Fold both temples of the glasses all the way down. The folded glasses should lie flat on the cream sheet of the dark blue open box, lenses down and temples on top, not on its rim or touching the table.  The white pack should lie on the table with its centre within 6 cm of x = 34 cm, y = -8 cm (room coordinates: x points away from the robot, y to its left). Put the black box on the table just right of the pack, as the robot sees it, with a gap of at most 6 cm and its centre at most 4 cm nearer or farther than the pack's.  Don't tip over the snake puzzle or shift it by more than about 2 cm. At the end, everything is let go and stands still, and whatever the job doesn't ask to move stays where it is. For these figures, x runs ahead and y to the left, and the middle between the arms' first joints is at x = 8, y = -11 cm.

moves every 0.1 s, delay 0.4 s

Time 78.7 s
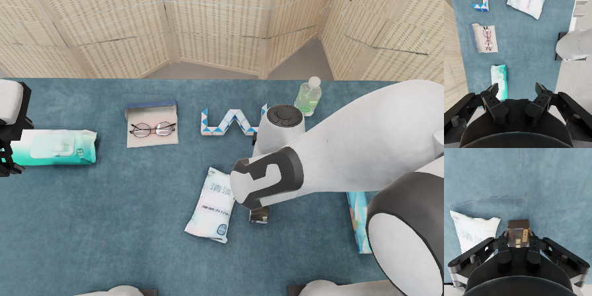C567 R528720311497599483599501488041e557562264 L404647312500600501503501400085e439565198

R505502493500500499516
R502501496
hold
R499498501
R500498502
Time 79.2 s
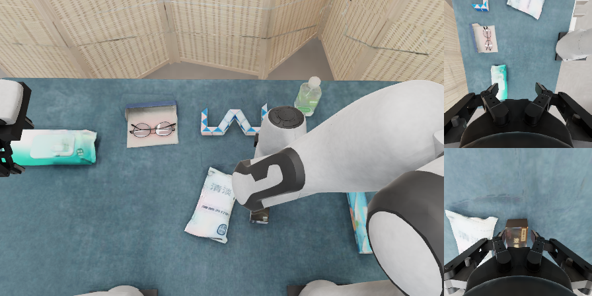C567 R530720309497598482599500488061e557562264 L404647312500600501503501400085e439565198

R500498502
R500498502
R500498502
R500498502
R500498502
R500498501
R500498501
R500498501
R500498501
R500498501
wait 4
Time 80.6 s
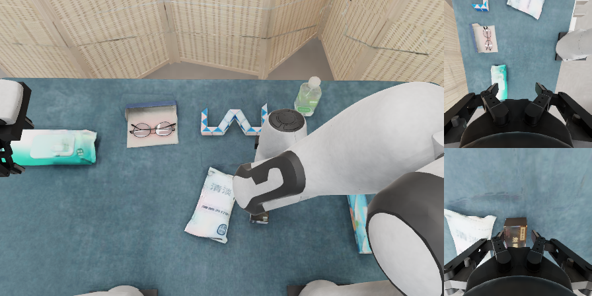C567 R530721309498599483599500488062e557562264 L404647312500600501503501400085e439565198

hold
R500492499
R499483499
R499466500
R498450501
R504438507
R509431512
R512434514501498502523
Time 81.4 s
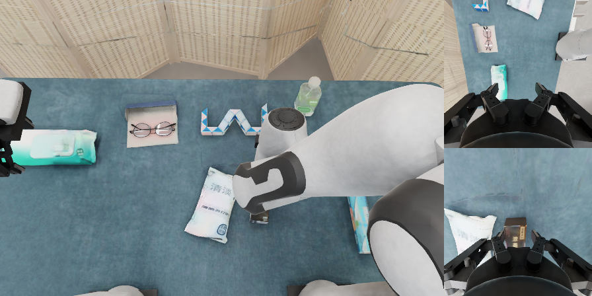C567 R530719309498599483599500487062e557561260 L404647312500600501503501400085e439565198

R513440514500499503523
R510452511500499504523
R507462510499499504510
R504473507499499504500
R502480505498498504500
